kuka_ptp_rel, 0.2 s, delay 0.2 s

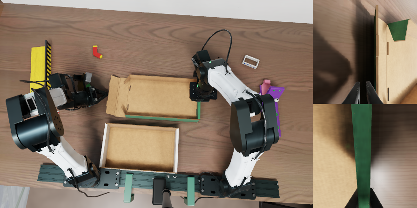R joints 19 115 78 -56 -1 18, 333 -140 34, -6 0 -100, 0 -100 0, 8. L joints 23 111 46 -16 53 7, 330 249 26, 42 -69 -58, 1 -64 77, 7. Camera 10 23 925, 31 1 -95, 6 -100 1

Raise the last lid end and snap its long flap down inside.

R: PTP_REL {A1 0.03, A2 -0.22, A3 -0.31, A4 0.45, A5 0.11, A6 0.03}
R: GRIP(0.0)
L: PTP_REL {A1 -1.90, A2 -2.00, A3 -1.33, A4 2.39, A5 1.04, A6 -4.62}
L: GRIP(35.5)
